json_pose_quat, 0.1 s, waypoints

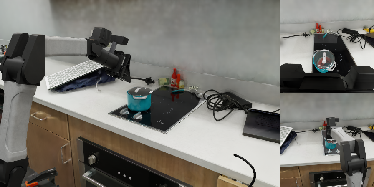R 512 197 167, 86 11 -49, 13 -99 1, 45. Camera -28 -617 469, 57 74 -35, 80 -61 0
{"arm": {"position": [0.512, 0.197, 0.167], "rotation": [0.028, -0.862, -0.057, -0.503], "gripper": 0.045}}

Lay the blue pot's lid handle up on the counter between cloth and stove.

{"arm": {"position": [0.536, 0.208, 0.153], "rotation": [0.024, -0.862, -0.046, -0.505], "gripper": 0.044}}
